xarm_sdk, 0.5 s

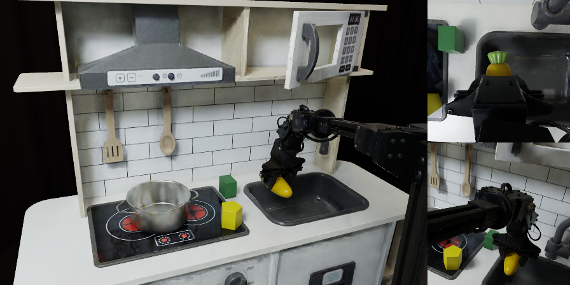R 359 -83 53, 33 -1 -94, -4 -100 0, 33. Camera -183 337 398, 84 -41 -36, -43 -90 3
arm.set_servo_cartesian([359.0, -82.6, 53.4, 180.0, -19.2, -2.0])
arm.set_gripper_position(531)

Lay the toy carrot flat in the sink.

arm.set_servo_cartesian([366.6, -120.5, 4.1, 180.1, -19.6, -2.1])
arm.set_gripper_position(0)
